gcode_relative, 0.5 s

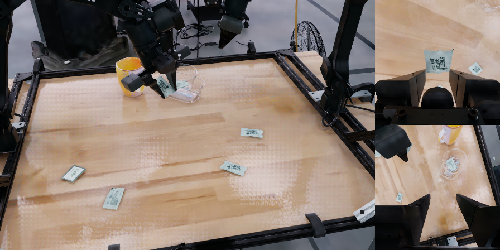R 91 -135 218, 7 27 -96, 95 -30 -1, 51. L -1 29 133, -11 -35 -93, 41 -87 28, 31. Camera -758 120 616, 78 -15 -61, -18 -98 0

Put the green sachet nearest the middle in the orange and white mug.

T1 G91 G1 X0.0 Y0.0 Z0.0 A0.0 B0.0 C0.0 S52.5
T2 G91 G1 X199.2 Y79.6 Z-1.4 A18.8 B-18.3 C7.6 S18.1
